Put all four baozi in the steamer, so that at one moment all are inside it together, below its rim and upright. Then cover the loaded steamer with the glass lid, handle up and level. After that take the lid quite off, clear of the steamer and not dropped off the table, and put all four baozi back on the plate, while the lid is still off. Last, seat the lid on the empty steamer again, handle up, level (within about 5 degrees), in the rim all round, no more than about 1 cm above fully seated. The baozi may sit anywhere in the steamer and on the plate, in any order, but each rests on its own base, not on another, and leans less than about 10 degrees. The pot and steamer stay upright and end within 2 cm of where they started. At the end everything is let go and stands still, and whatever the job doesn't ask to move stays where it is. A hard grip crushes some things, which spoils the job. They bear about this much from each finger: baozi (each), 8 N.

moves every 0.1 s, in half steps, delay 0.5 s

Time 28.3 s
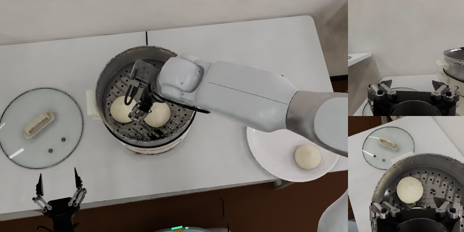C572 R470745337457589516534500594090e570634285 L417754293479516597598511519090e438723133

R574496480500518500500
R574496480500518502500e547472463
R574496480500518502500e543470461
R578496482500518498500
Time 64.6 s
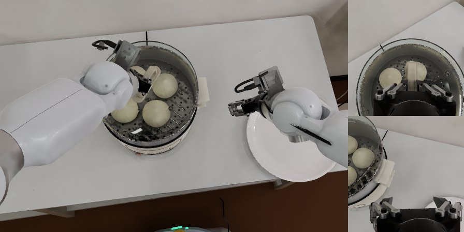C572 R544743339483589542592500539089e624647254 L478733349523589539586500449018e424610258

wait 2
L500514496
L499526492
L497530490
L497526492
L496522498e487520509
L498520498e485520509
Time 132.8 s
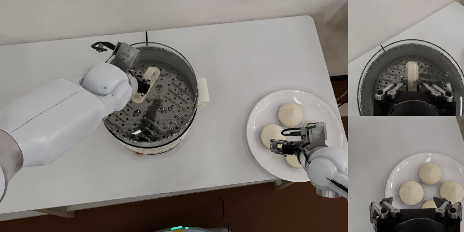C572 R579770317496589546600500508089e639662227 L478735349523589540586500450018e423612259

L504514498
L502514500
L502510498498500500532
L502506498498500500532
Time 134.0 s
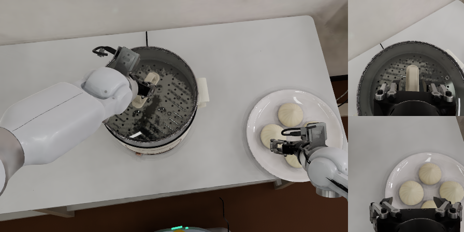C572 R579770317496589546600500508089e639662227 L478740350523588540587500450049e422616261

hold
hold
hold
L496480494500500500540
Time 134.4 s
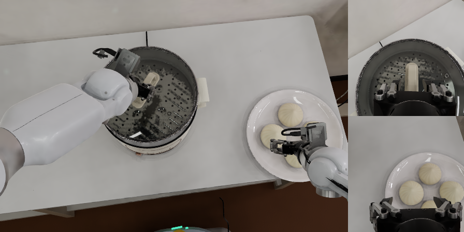C572 R579770317496589546600500508089e639662227 L477741349523589540587500450049e422616262

L493462485500500500540
L484424475500500500530
L479398462500500500511
L480396466
L484412469
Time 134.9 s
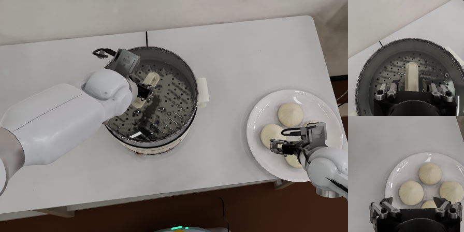C572 R579770317496589546600500508089e639662227 L477741348523589539587500450055e421615261

L491454481
L496484496
L500502498
hold
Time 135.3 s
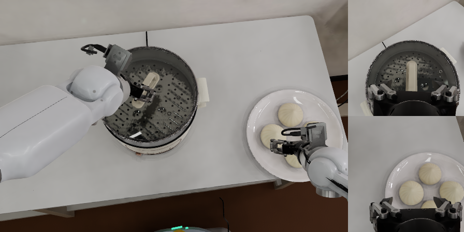C572 R579770317496589546600500508089e639662227 L474726343522589539587500450089e417607252

hold
hold
hold
hold
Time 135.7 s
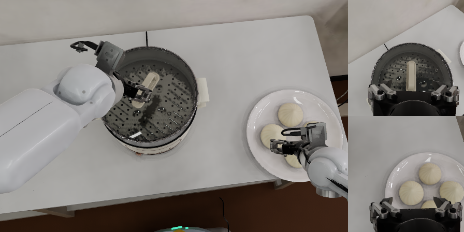C572 R579770317496589546600500508089e639662227 L472717340523589539587500450089e415603245

hold
hold
hold
hold
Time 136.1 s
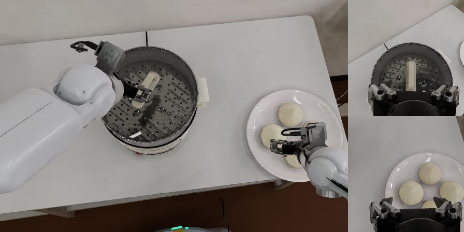C572 R579770317496589546600500508089e639662227 L472717340523589539587500450089e415603245

hold
hold
hold
hold
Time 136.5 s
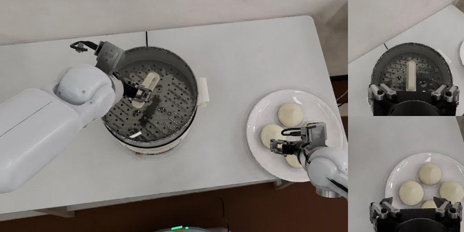C572 R579770317496589546600500508089e639662227 L472717340523589539587500450089e415603245

done
